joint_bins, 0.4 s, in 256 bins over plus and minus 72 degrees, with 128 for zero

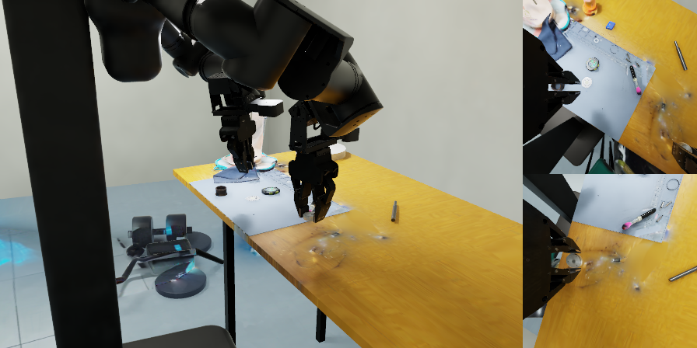R joints -39 -61 65 -107 -114 68 -49, 305 -269 82, 0 0 -100, 43 -90 0, 31. L joints -41 27 -79 -109 123 62 87, 253 11 101, 18 -3 -98, -76 -64 -12, 14. Camera -104 -1106 490, 32 89 -33, 94 -34 0

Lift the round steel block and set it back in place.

128 128 128 128 128 128 128 48 116 117 114 141 131 128 114 33
